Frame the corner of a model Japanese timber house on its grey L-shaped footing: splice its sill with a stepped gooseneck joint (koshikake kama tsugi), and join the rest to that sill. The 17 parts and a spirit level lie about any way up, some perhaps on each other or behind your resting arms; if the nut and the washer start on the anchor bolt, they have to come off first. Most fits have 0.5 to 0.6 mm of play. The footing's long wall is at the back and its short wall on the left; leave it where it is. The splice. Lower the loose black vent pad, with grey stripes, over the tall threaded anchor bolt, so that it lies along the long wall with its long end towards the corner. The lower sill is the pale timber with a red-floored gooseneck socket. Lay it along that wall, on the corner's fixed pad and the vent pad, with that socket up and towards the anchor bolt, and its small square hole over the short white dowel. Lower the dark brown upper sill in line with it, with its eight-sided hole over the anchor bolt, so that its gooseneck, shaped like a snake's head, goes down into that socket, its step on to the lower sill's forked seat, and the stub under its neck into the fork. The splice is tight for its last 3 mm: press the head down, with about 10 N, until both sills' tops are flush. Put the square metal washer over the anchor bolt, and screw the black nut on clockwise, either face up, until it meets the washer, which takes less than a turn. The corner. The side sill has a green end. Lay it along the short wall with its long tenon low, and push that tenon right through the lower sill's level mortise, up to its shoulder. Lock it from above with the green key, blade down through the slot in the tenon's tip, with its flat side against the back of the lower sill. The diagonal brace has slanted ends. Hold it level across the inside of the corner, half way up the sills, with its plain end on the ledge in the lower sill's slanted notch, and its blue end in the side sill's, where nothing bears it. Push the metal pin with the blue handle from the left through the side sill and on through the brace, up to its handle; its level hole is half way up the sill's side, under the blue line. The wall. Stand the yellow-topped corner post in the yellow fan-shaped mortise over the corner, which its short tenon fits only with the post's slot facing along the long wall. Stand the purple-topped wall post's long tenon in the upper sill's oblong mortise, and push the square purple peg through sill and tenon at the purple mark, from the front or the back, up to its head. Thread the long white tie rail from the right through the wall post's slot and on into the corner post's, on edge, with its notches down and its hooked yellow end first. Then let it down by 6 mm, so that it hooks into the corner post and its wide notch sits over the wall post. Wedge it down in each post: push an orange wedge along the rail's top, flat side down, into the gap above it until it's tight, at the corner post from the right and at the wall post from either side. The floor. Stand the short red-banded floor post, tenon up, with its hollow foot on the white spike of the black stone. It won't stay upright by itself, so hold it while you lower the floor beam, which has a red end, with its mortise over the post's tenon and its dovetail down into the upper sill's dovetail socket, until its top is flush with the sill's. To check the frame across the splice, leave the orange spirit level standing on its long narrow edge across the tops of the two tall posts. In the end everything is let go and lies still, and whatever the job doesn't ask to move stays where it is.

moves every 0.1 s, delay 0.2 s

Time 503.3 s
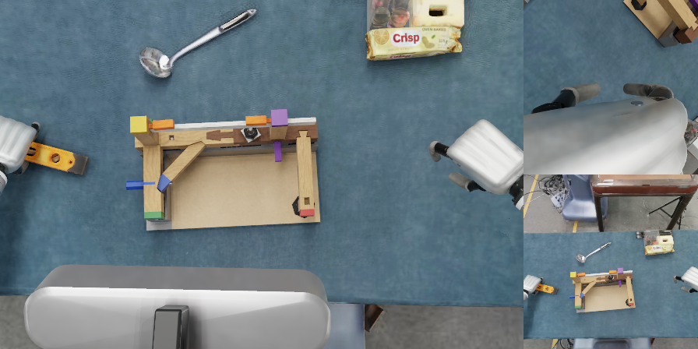C581 R579730292472596498434483573031e595645237 L381779309501600501526499596039e382680226

L500464502501501502490
L507457502502505506490
L514455500501508508490
L522453501501510509490
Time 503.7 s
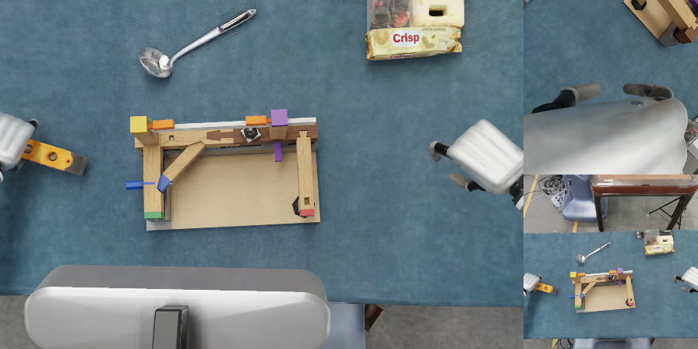C581 R579730292472596498434483573031e595645237 L383767309493600502532501595039e378670223

L523452501502511511490
L525453500502512510490
L522452501502512512490
L520454501502512513490e516448514
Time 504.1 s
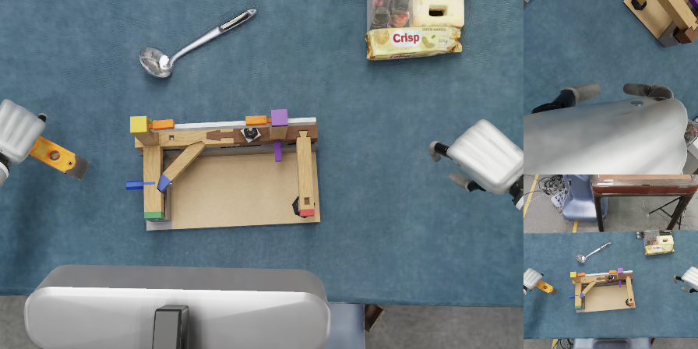C581 R579730292472596498434483573031e595645237 L393749309478597506549506587039e377654223

L522455502503512513490
L521463501503513514490
L522469501502513513490
L521475501502513513490
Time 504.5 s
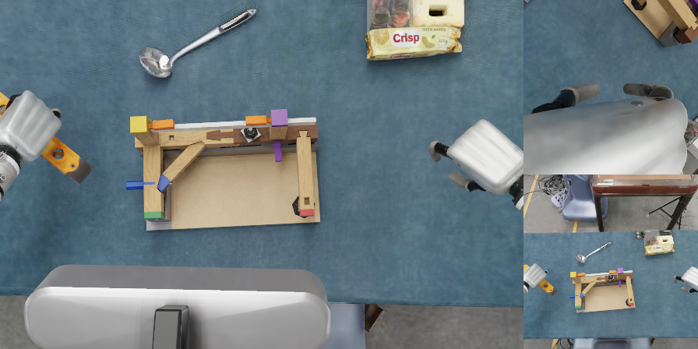C581 R579730292472596498434483573031e595645237 L401734309463592513561514578039e382637227

L522477501502513513490
L522478501502512513490
L522477501503512513490
L522478501503513513490
